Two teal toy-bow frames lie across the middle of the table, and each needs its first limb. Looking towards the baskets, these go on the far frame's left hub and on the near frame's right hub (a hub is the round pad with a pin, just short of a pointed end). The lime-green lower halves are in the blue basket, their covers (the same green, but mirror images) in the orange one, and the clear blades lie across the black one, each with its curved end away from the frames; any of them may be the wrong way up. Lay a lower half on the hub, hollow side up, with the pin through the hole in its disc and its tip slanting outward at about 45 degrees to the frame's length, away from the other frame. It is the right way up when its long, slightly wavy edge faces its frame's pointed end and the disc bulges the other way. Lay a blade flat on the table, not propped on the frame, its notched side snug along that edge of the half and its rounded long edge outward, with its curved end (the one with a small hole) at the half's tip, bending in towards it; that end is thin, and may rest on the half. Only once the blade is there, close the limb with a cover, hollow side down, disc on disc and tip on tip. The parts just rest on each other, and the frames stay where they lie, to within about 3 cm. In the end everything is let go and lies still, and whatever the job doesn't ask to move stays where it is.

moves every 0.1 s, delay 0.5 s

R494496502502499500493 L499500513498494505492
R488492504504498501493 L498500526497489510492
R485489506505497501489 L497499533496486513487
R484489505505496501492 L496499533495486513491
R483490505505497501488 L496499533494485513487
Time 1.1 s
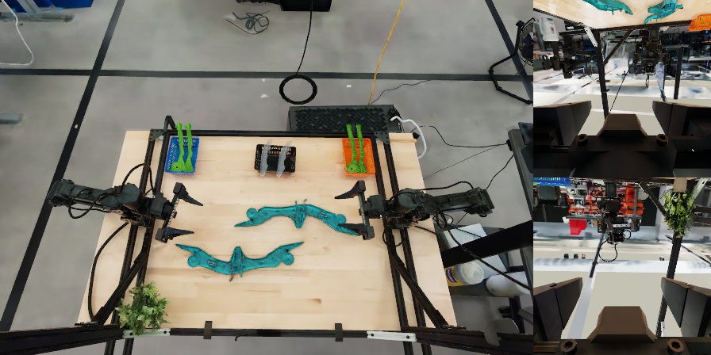C565 R556713320400502497504504400080 L451709313597500477523496597080

R483489505505497502492 L496500533494485513491
R482490506506497501489 L497499532494485512487
R482490506506497501492 L497500533493485511491
R483489505506496501489 L496500532493484511487
R483491506505497501493 L495501531493484511491
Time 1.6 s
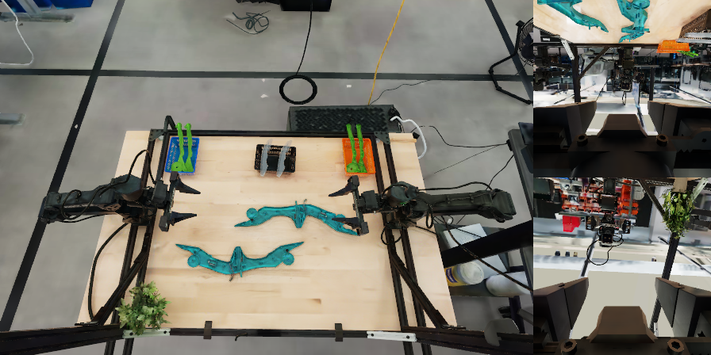C565 R549708322400502492508511401064 L450709328598519499501505600063

R482491506505497502491 L494503530492484511489
R482492506506497502495 L493504531492484510493
R483492506506497502493 L492505530492484510491
R483493505506496501495 L491506529492484510494
R483494506505497501495 L490507528492484509493
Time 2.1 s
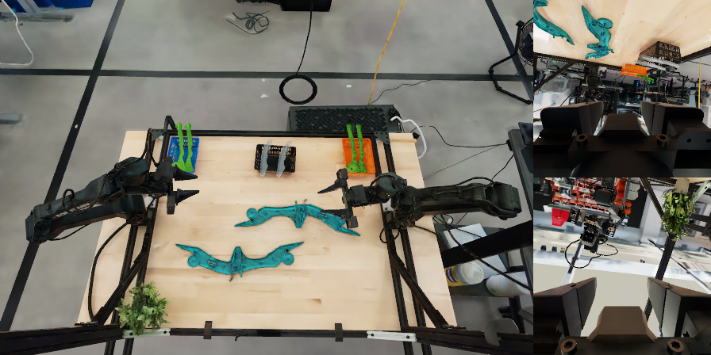C565 R540705325401503486514520403047 L448709344589540521472513595043

R483494506505497501500 L490509527492483508495
R484496505505497502500 L488511526491483508494
R484495506506497502500 L487511526491483509500
R486497505505498501500 L486513524491484508500
R487496504504498501500 L487514524491483508500
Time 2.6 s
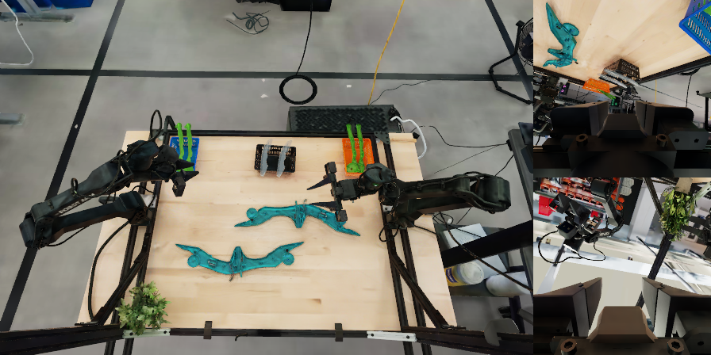C565 R532701328402502481519530406038 L444712359573558536445518581031

R488498503504498501500 L485516524490483507500
R489498504504498502500 L484515523491483507500
R490498504503498502500 L483517522491483507500
R491498503503498501500 L484517521491483507500
R491499503503499501500 L483518521490483506500
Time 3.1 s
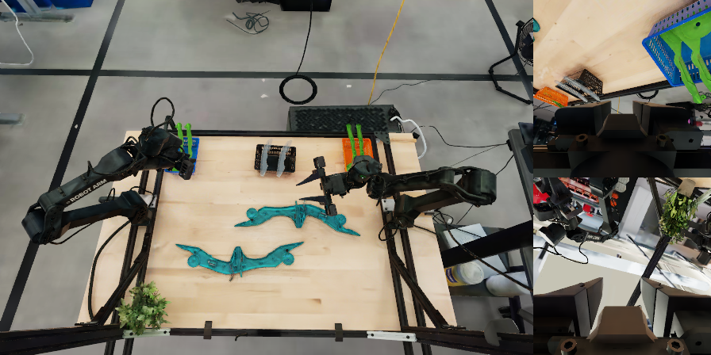C565 R524700331403502477522537410037 L438719371551575543421519559026

R492499503503499501500 L483518521490483506500
R493499503502499501500 L484516519491484505500
R493498502503498501500 L486515518492485504500
R496499501 L492509511496492502500
R496499501 L492507509496493502500
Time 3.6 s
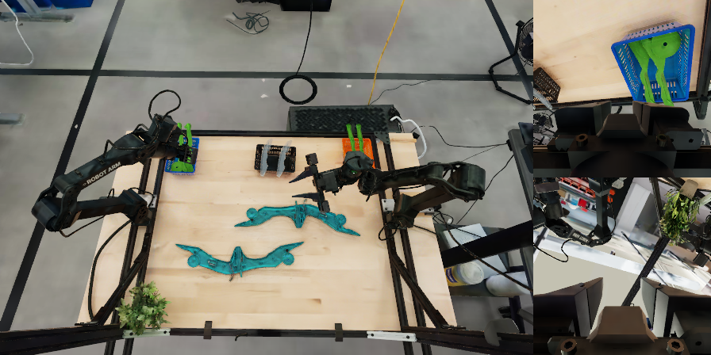C565 R519699333404501473524543413037 L429728383526588541405515527026

R496499502 L492508509495492503500
R497499502501500500500 L494506508497494502500
R497499501501499501500 L495505506497495501500
R496499501 L494505506497495502500
R497500501501500500500 L495504506498495502500
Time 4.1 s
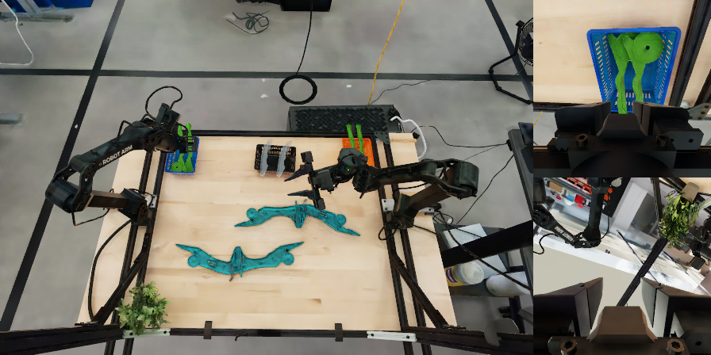C565 R517698334404501471526546415037 L424734389514592536401511509026

R497499501 L497504504498496501500
R497499501501500500500 L497503504498496500500
R498499501 L497504504498497501500
R498499500501499501500 L498502503499498501500
R498499500 L498502503499498501500
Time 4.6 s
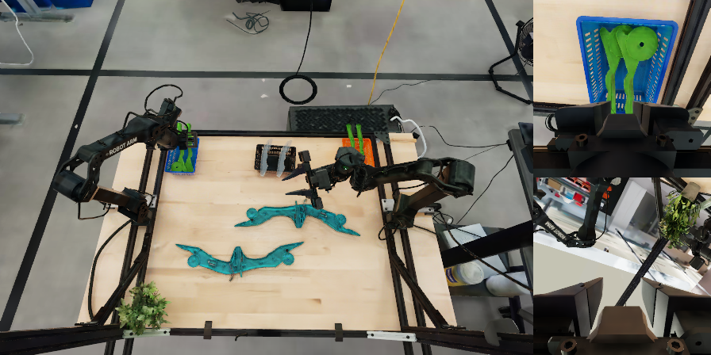C565 R515698334404500471526547416037 L421737393507595531400508499026

R498499501 L497502503499497501500
R498499502501500500500 L497503504498497500500
R498499501 L498501503
hold
hold
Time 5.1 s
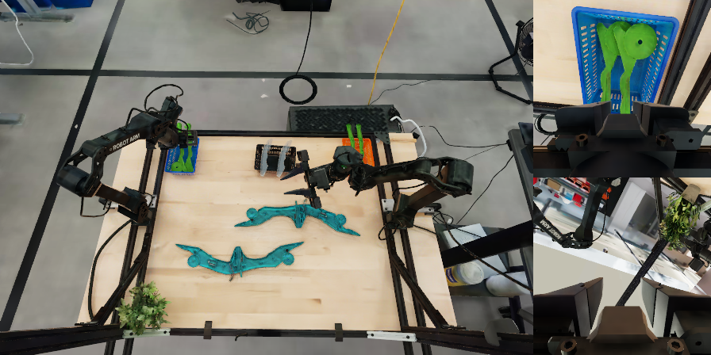C565 R514698335405500470527548416037 L420738394504596529400506494026

hold
hold
L501510502
L501518505
L501520505
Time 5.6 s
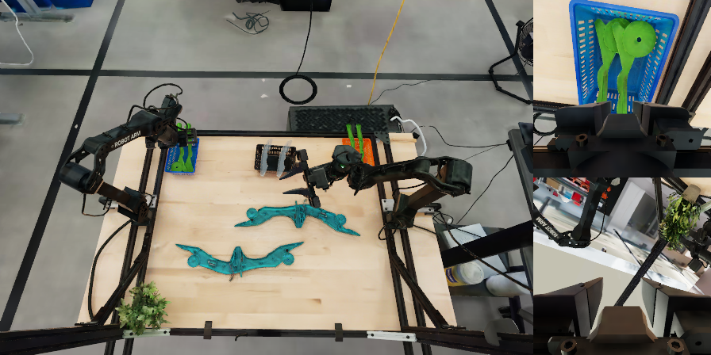C565 R513698335405501470527549417037 L419739395504596527401506491026

L501515505
L501510503
L500507502
L499505501
L500503501
L500502500500500501474
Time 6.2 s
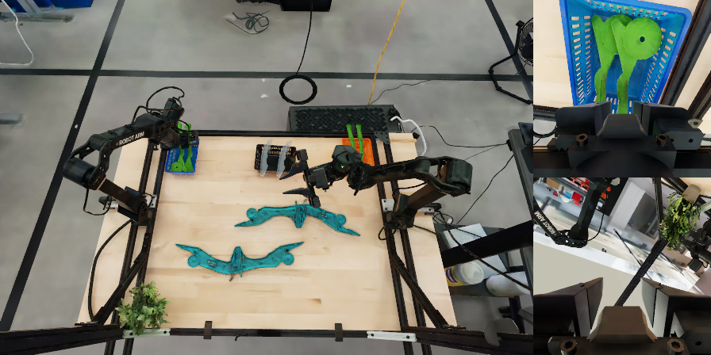C565 R513698335405501470527549417037 L419746397503596527401506491026

L500501499500500501474
L500500499500500500485
L500500499500500500486
L500500500500500500486
L500485500
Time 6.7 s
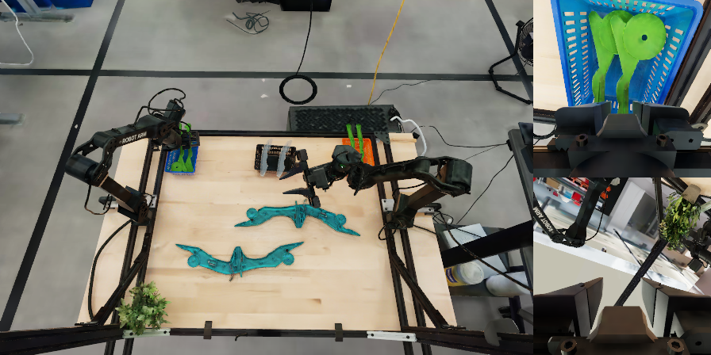C565 R513698335405501470527549417037 L419747398503596527401506491016

L499470499
L502463498
L504466495
L506476495
L506485495
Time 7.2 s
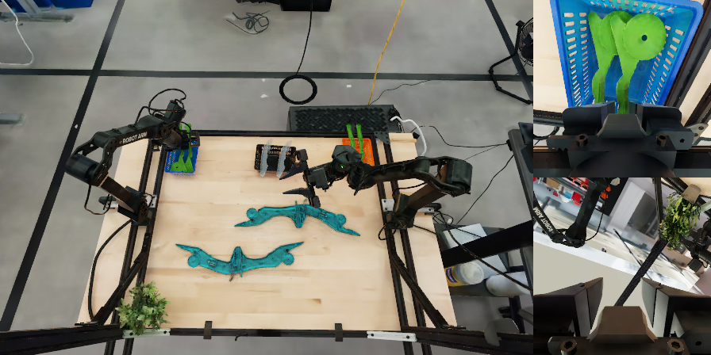C565 R513698335405501470527549417037 L420746398503596528401506491015

L503494497
L501497499
hold
hold
hold
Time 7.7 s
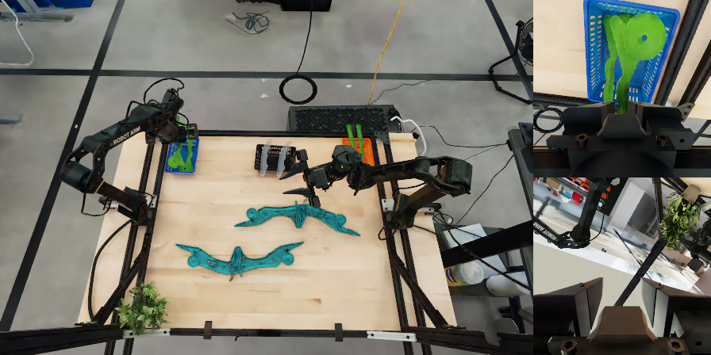C565 R513698335405501470527549417037 L421732396503596527401506491015

L508496493504507500490
L516491488509513500490
L520489484511517500490
L521488484511517500490
L521488483511517500490
L521488483512517500490
L522488482512517500490
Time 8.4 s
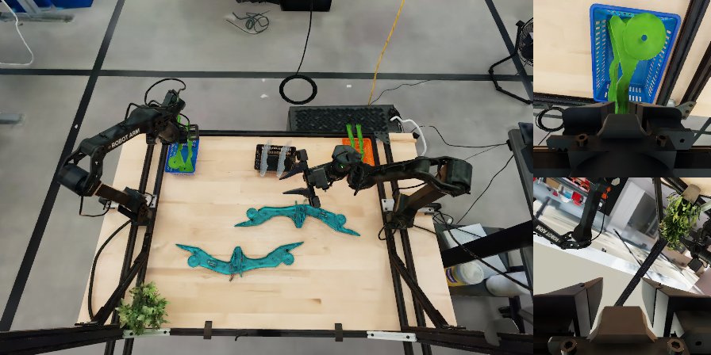C565 R513698335405501470527549417037 L425730393506594532400506500015

L522488483512517500490
L522488482512517499490
L522488482512516499490
L523488482512516498490
L523488482513516498490
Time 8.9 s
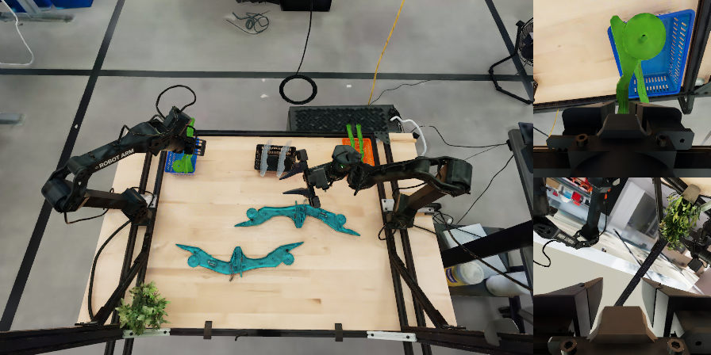C565 R513698335405501470527549417037 L435724385518586547405504530015

L522489481513516499490
L523489480513516499490
L524490480513515498490
L524491480513515497490
L525491480514515496490
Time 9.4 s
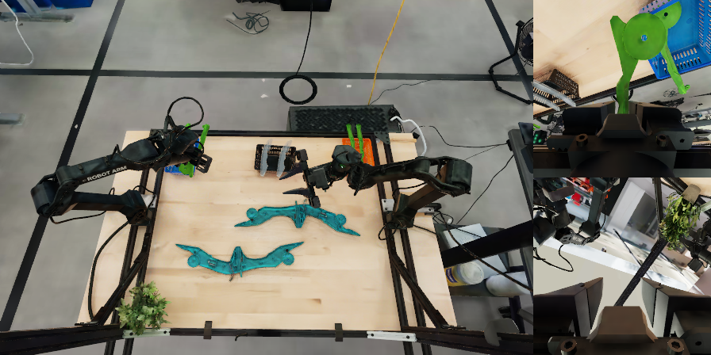C565 R513698335405501470527549417037 L447718376536575556418497557015

L525491480514515496490
R495499498 L525492479514515496490
R490498497 L525492479514514496490
R487497496 L526493478514514495490
R488498496 L527493477514514495490
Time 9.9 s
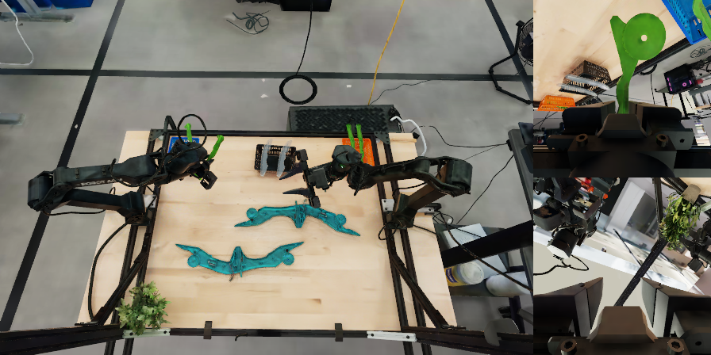C565 R513698335405501470527549417037 L459713366555559559436484575015

R489498497500500501500 L528494476514514494490
R490500497 L528494477514513493490
R491500497 L527496477513512493490
R491500497 L527495477513512492490
R492501497499500500500 L524495479511510492490
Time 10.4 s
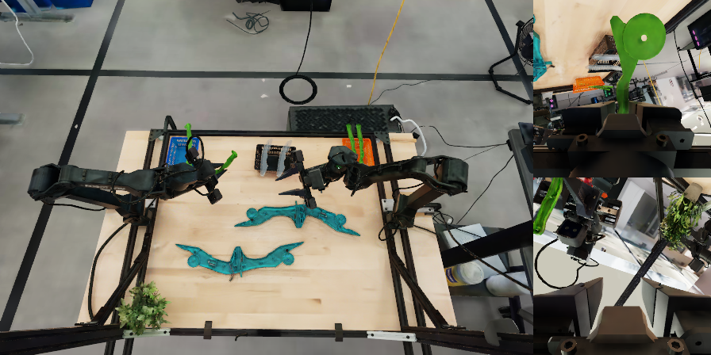C565 R509697333405501470527549417037 L472709354574539554455470584015

R493501498 L521497480509509493490
R496501500 L512499489505505497490
R496500499 L510499492505504497490
R495501498 L512498490505504496490
R496501499 L509498492504503497490
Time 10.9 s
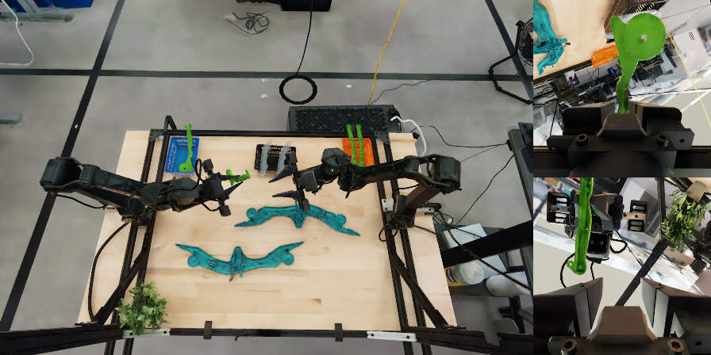C565 R504697332405500469527549417037 L485707343589517543468455584015

R496501500 L507498494503503497490
R496501500 L508499494503503497490
R497501500 L507498494502502498490
R498501499 L506498495502502498490
R497501499 L505499496
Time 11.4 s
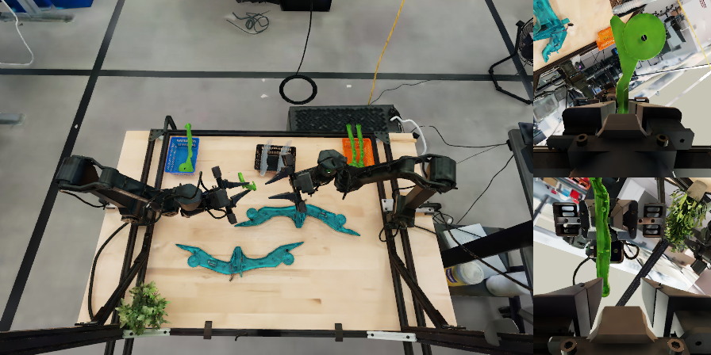C565 R502697331405500469527549417037 L491706338593508537471450582015

R497501500 L504500496502501499490
R498501499 L503500497
R498500499 L503500497501501499490
R498501499 L504499497501502498490
R497501499 L505500496502502498490
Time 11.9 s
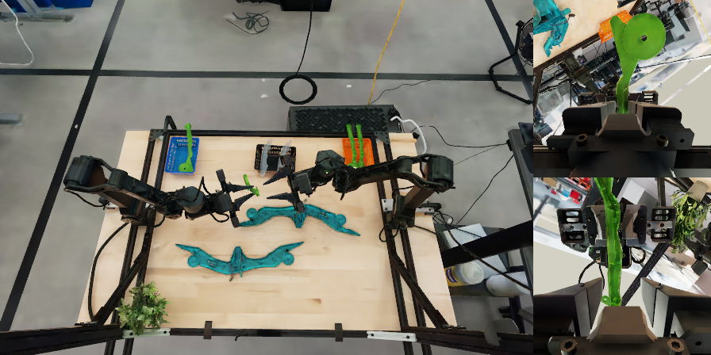C565 R501698331405500469527549417037 L494705335594503534472449581015

R498501500 L503499498
hold
hold
hold
hold
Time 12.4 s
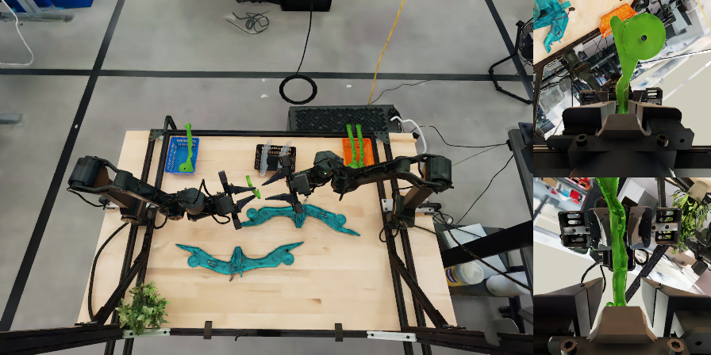C565 R499698330405500469527549417037 L496706333595500531473447581015

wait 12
R495499498
R491498498500500499500
R490497497
R492498497501499498500
R495499498
R495500498
R495500498
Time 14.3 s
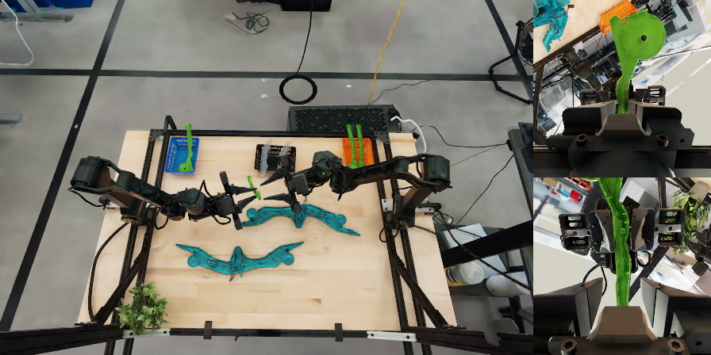C565 R497698330405501469527548417037 L496705333595500531473447580015

R495500498
R495499498
R496500498
R497500498
R499499499500500500463
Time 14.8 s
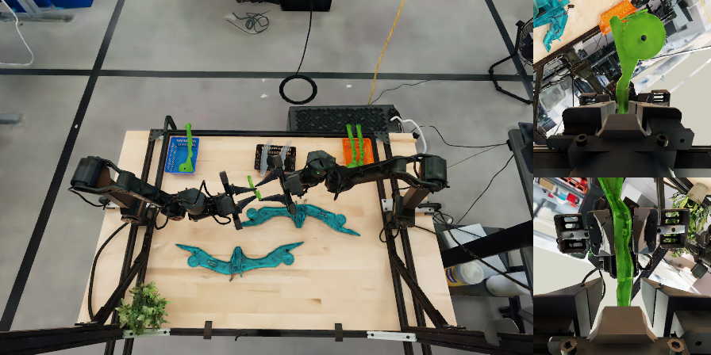C565 R494697329405503468529549418037 L496705333595500531473447580015

R500500499500500500463
R500501500500500500476
R500500500500500500483
R500500500500500500483
R500500500500500500483
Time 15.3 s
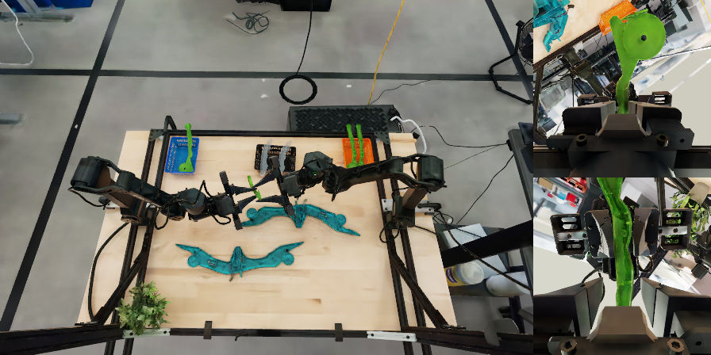C565 R493697328405503468529549418024 L496705333595500531473447580015

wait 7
L500501499500500500518
L500500499500500500518
L500500500500500500515
hold
hold
hold
hold
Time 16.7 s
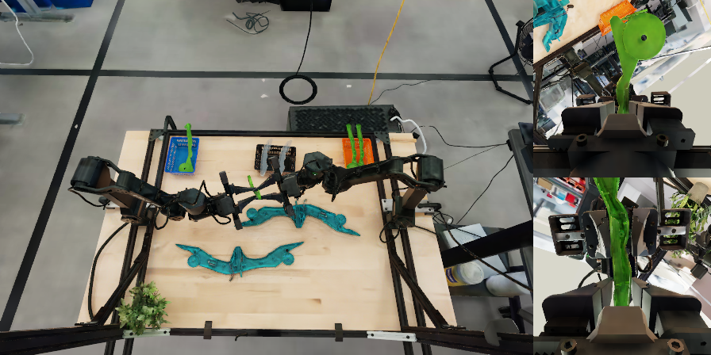C565 R493698328405503468529549418017 L496706333595500531473447580030

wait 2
R511503498502500498490 L487501496
R522507496503499495490 L474501493499500501500
R524513487506497490490 L469504503497496504500
R520516480509496487490 L471504514494493506500
R518516476511495487490 L474506523491491507500
R518516477512494487490 L477507527490490508500
R518516478512494487490 L478507529490489508500
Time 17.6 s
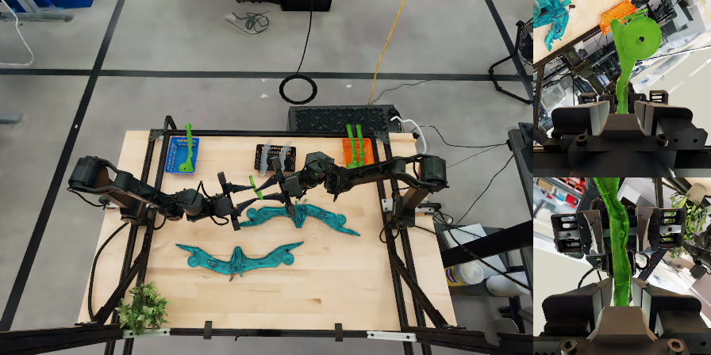C565 R497698328405506469530549419017 L491705332595500531474447581031

R517515478512493488490 L478506528489489507500
R516514479512493489490 L478506528488489507500
R516514480512492489490 L478505528488488507500
R516516480513491489490 L478506528488487506500
R516516480513491490490 L478506527488487506500
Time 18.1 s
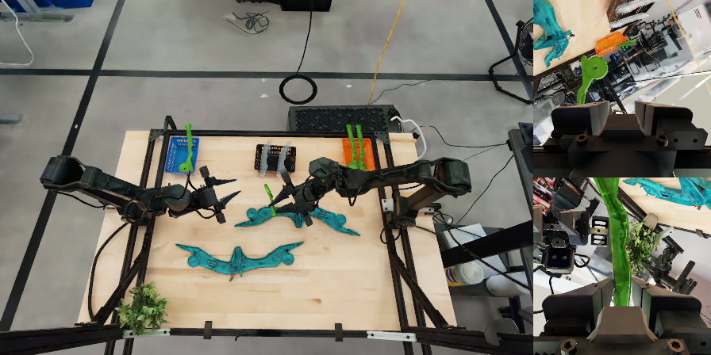C565 R507706317413533463550554432017 L479708343588517544467454583031

R516516481513491491490 L478507528487486505500
R515516481512490490490 L478508527487486504500
R515516482512490491490 L478509527487486503500
R515516483513490491490 L478509527487486504500
R514517484513489491490 L479509526487485503500
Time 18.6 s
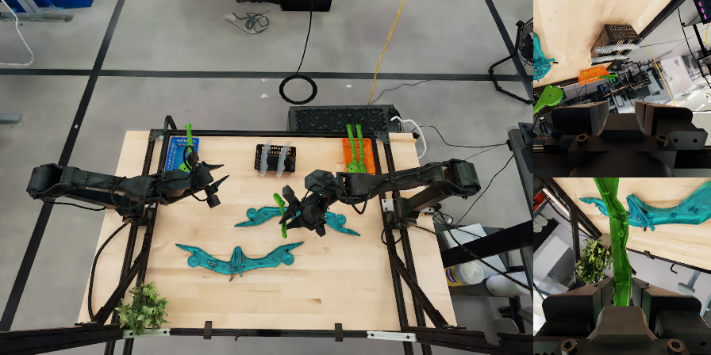C565 R515714306427557461569555453017 L468711357573536557453467582031

R514518483512488491490 L480510526487485503500
R514518483512488492490 L480511525487484502500
R514517484512489493490 L480511525487484502500
R513518484512488493490 L480512524487484502500
R513518484512488492490 L480512524488484501500
